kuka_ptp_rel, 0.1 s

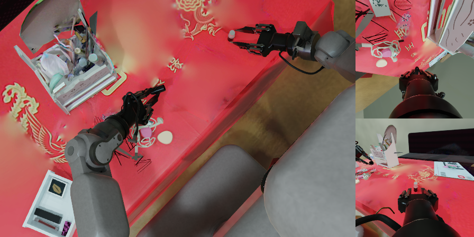R joints -75 46 13 56 38 25 -27, 395 -427 27, 81 33 -49, 38 -92 1, 39. L joints 42 -78 10 -64 -150 28 -45, 433 -135 95, 10 -84 -53, 80 -24 54, 18. Camera 139 88 1353, 15 -16 -98, -72 -69 0

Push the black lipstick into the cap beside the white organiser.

R: PTP_REL {A1 0.56, A2 0.79, A3 0.69, A4 -0.62, A5 -1.05, A6 -0.32, A7 -0.53}
R: GRIP(40.2)
L: GRIP(0.0)
